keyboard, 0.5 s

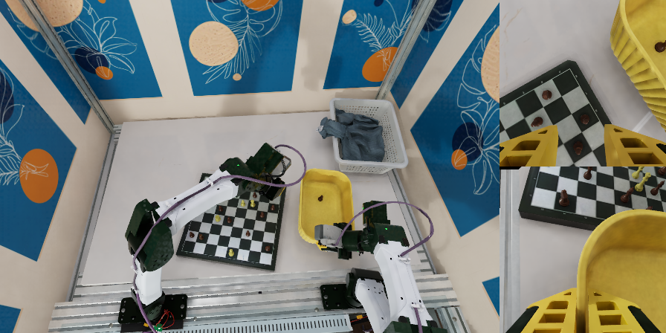R 197 850 292, -71 67 23, 10 -23 97, 5. L 58 785 453, 38 84 38, 76 -5 -65, 29. Camera 954, -2 83 55, 100 2 0

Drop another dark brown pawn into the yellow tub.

R> x5 L> a61 f10 k5 q13 j2
